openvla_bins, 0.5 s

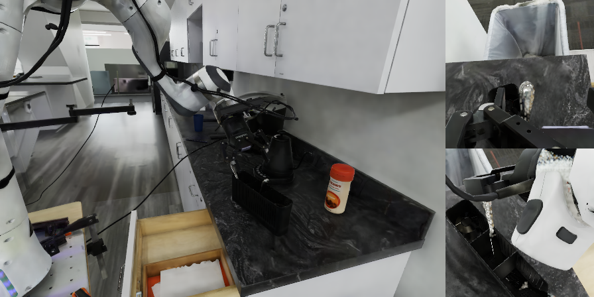R 93 55 685, 38 87 -33, -92 31 -24, 88. Camera 520, 2 -93 -36

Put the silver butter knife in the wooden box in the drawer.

128 128 128 128 127 127 255
